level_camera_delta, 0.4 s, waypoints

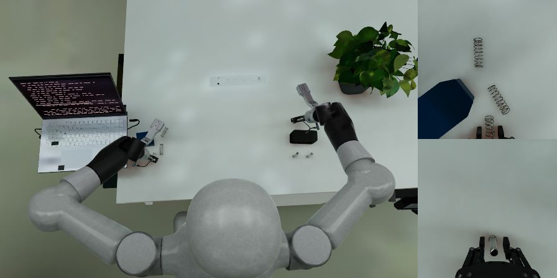R 432 1233 528, -11 94 33, 95 0 31, 32. L -257 1257 338, 7 99 15, 89 0 -45, 28. Camera 1277, 1 95 32, 100 -1 0

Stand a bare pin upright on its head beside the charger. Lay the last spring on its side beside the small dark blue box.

R502450489502497500501 L500450500507500496502
